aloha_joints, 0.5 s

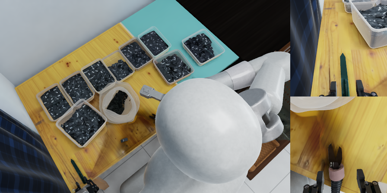R joints 34 59 -74 -133 108 38 -66, 267 -130 69, 29 14 -95, 43 -90 0, 48. L joints 65 13 -13 -119 -17 -10 -8, 237 303 71, 91 -5 -41, -5 -100 0, 29. Camera 16 159 1137, 31 -25 -92, -63 -78 0
[1.135, 0.225, -0.222, -2.081, -0.298, -0.172, -0.144, 0.41, 0.597, 1.031, -1.291, -2.319, 1.887, 0.665, -1.150, 0.68]

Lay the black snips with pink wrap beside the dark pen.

[1.135, 0.225, -0.222, -2.081, -0.298, -0.172, -0.144, 0.42, 0.540, 1.003, -1.347, -2.250, 1.738, 0.630, -1.065, 0.68]
